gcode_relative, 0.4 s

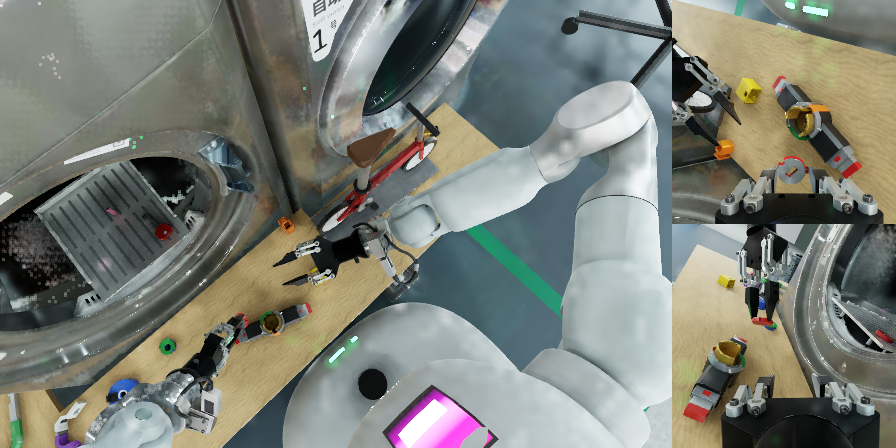R 399 -7 335, 39 86 -34, 86 -20 47, 45. L 375 130 338, 27 -57 -77, -35 69 -63, 36. Camera 203 13 1180, 23 -20 -95, -66 -75 0

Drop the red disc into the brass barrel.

T1 G91 G1 X-0.1 Y-0.1 Z-0.3 A0.0 B0.0 C0.0 S44.6
T2 G91 G1 X14.0 Y-36.0 Z0.1 A-12.4 B-5.9 C-7.4 S20.6
